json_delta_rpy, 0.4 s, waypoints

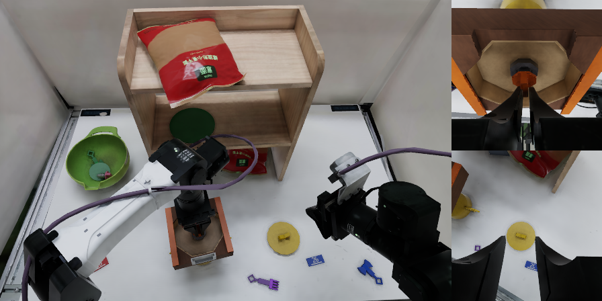R 236 -192 281, 74 45 -51, 52 -85 0, 35. L 225 64 172, 1 -2 -100, 27 -96 2, 7. Camera 0 11 831, 56 -2 -83, -1 -100 2

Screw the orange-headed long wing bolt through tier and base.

{"right": {"position": {"x": -0.7, "y": -0.2, "z": -1.0}, "rotation": {"roll": 0.2, "pitch": -0.1, "yaw": 0.0}}, "left": {"position": {"x": 1.1, "y": 0.3, "z": -3.0}, "rotation": {"roll": 0.2, "pitch": 0.0, "yaw": -10.6}, "grip": 0.00}}
